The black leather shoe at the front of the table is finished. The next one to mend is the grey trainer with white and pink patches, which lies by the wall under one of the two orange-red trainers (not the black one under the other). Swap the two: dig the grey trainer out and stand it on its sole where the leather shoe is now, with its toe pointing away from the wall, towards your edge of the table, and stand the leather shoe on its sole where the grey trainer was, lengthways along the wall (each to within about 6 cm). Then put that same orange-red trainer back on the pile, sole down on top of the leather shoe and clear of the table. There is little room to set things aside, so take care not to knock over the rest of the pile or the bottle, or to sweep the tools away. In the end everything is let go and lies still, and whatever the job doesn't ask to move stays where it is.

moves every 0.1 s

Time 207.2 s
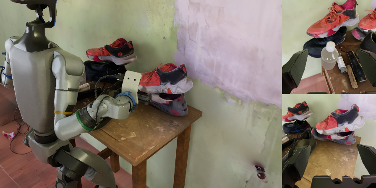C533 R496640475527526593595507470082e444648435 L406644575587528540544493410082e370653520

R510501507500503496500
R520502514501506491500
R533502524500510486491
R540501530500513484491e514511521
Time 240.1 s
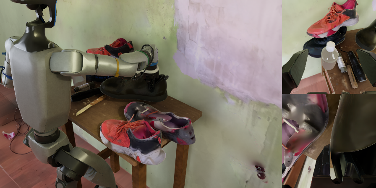C533 R511671523507600502509497600014e487618482 L406644575587529540544493410082e370653520

R526497483503526500490
R526498481503527500490
R525499480503527500490
R522511480504525499490
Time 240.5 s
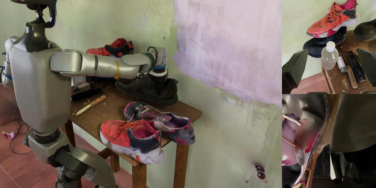C533 R519671517508600503538494592014e488619479 L406644575587529540544493410082e370653520

R520523480504523499490
R513530487502514499490e497509501
R508530494501507499490
R504521496
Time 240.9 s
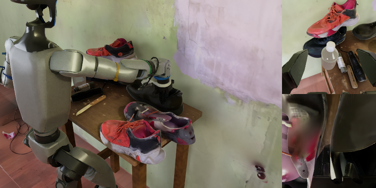C533 R522681514508600505553491585014e487622480 L406644575587529540544493410082e370653520

R503512496
R505502497
R503500498
R503500498
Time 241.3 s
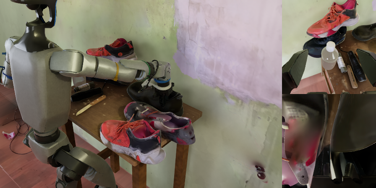C533 R522683513508600505553491584014e486623481 L406644575587529540544493410082e370653520

R502500498
R503500497
R502499498
R502500498
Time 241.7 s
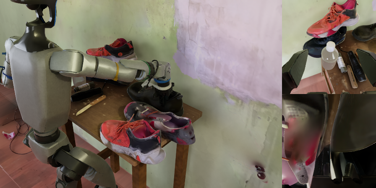C533 R523683513509599505553491584013e486623481 L406644575587529540544493410082e370653520

hold
hold
hold
R502500502500500499514
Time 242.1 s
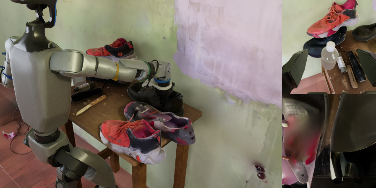C533 R523682513509599505553491584013e486622481 L406644575587529540544493410082e370653520

R504500505500500499514
R504501504500500500525e493497517
R500504499498499501515
R500504496498499502508
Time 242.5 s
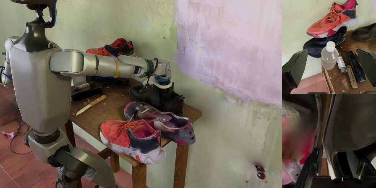C533 R524681515511599507553488584039e485621486 L406644575587529540544493410082e370653520

R500504496497499502500
R500503497
R499503498
R499489498
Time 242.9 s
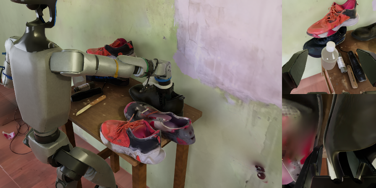C533 R524681515511599506553489584039e485621486 L406644575587529540544493410082e370653520

R499475498
R499464498
R497462497e518490460
R495474500e515496464
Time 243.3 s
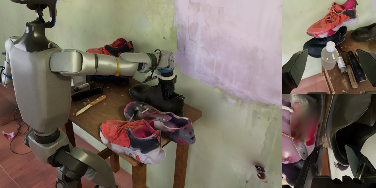C533 R526671512511599502553493584039e488617482 L406644575587529540544493410082e370653520

R492487507503499499500
R493496511503499501500
R497498504
R498499502
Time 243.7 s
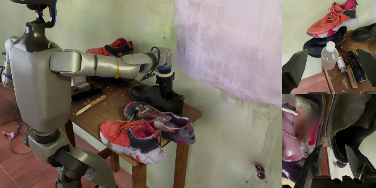C533 R524669514511599503551492585039e489617477 L406644575587529540544493410082e370653520

R498499503
hold
hold
hold
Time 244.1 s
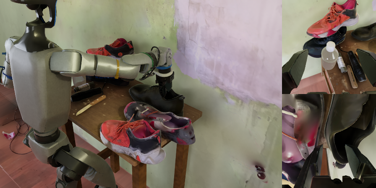C533 R524669514510599504552491585039e489617477 L406644575587529540544493410082e370653520

hold
hold
R507493496504507500500
R514485492507514500500
R521480487511523500500
